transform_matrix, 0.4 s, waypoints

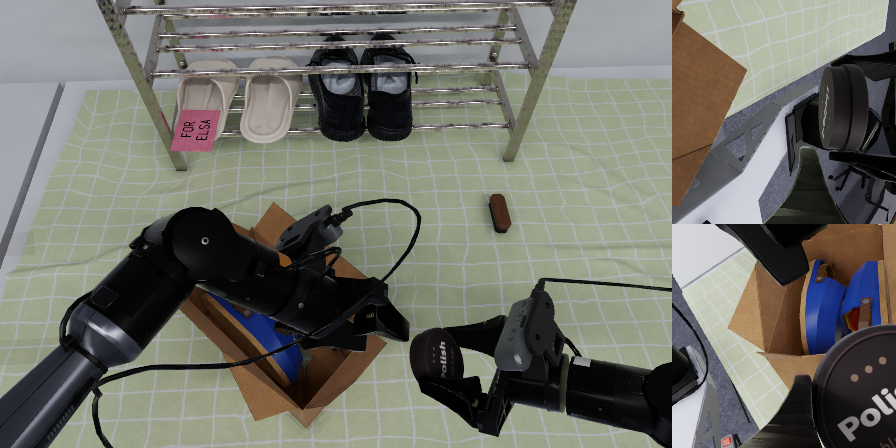R 185 -73 218, 35 82 -45, 80 -51 -31, 70. L 197 2 269, -12 -73 -67, -10 -66 74, 54. Camera 6 50 777, 54 -2 -84, -3 -100 0
right matrix: 0.486 0.802 0.348 0.185 0.248 -0.508 0.825 -0.073 0.838 -0.315 -0.446 0.218; gripper: 0.070
left matrix: 0.988 -0.098 -0.119 0.197 -0.154 -0.661 -0.734 0.002 -0.006 0.744 -0.669 0.269; gripper: 0.054

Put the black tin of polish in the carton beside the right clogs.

right matrix: 0.485 0.802 0.349 0.185 0.238 -0.506 0.829 -0.072 0.841 -0.319 -0.436 0.222; gripper: 0.029
left matrix: 0.988 -0.100 -0.119 0.188 -0.155 -0.666 -0.729 -0.048 -0.007 0.739 -0.674 0.232
